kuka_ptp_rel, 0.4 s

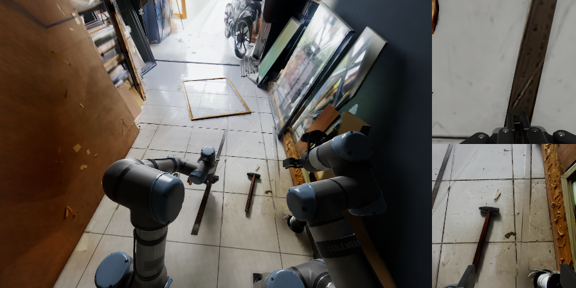R joints -72 -54 -112 -78 82 17, 377 -359 424, 46 0 -89, -1 -100 -1, 88. L joints -106 -115 -109 -46 90 -19, 502 22 23, 0 0 -100, 5 -100 0, 11. Camera -80 -44 986, 70 4 -71, 9 -100 3

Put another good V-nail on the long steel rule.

L: PTP_REL {A1 0.06, A2 0.86, A3 0.18, A4 -0.98, A5 0.00, A6 0.06}
L: GRIP(25.6)
